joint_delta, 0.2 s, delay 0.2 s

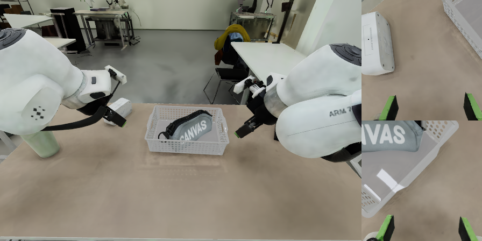R joints 19 -15 3 -157 1 171 -17, 467 -220 100, 45 18 -87, 61 -77 15, 81. L joints -20 -16 1 -156 0 171 16, 484 231 118, 48 -18 -86, -53 -84 -13, 82. Camera 26 8 485, 78 -1 -63, 0 -100 2

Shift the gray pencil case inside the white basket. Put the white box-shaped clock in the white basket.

R595512417571568399330500 L514588519648499348513500
